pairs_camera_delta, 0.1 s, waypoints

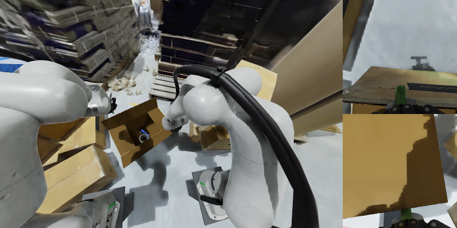R 54 173 885, 9 73 68, 80 -46 38, 0. L -523 -15 852, -23 38 89, 65 -63 43, 0. Camera 1163, 9 -56 -82

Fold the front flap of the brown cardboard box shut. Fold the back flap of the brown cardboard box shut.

R: position x=-22 y=-48 z=-13 rotation rx=+3.6 ry=-2.2 rz=+1.8 | L: position x=+4 y=+21 z=+18 rotation rx=+1.2 ry=-1.1 rz=-0.9 grip=-1
